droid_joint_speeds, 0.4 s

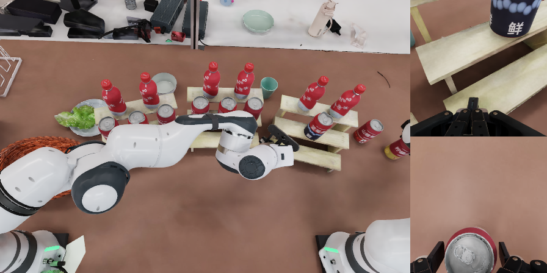R joints -14 12 -25 -144 -23 165 67, 397 -857 89, 5 -31 -95, -99 -14 0, 76. L joints -52 77 -35 -50 87 147 -69, 383 -324 74, 50 -51 -70, -71 -70 0, 0. Camera -4 12 938, 44 -5 -90, 0 -100 5

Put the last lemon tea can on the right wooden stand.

[0.01, -0.02, 0.00, 0.00, -0.01, -0.02, 0.00, 0.70, 0.00, 0.01, 0.00, 0.01, 0.00, 0.00, 0.00, 1.00]
